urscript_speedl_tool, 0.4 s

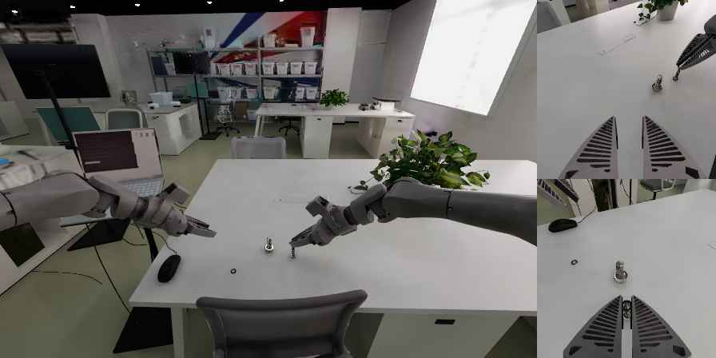R 90 554 588, -59 73 35, 51 0 86, 13. L -208 492 581, 53 70 47, 66 0 -75, 43. Base. Camera 630, 0 45 89, 100 0 0

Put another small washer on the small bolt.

speedl(in_tool([0.003, 0.002, 0.004, 0.01, -0.30, 0.00]), a=5) # right
rq_move(233) # right
speedl(in_tool([0.000, 0.000, 0.000, 0.00, 0.00, 0.00]), a=5) # left
rq_move(162) # left
set_base([0.000, 0.000, 0.000])
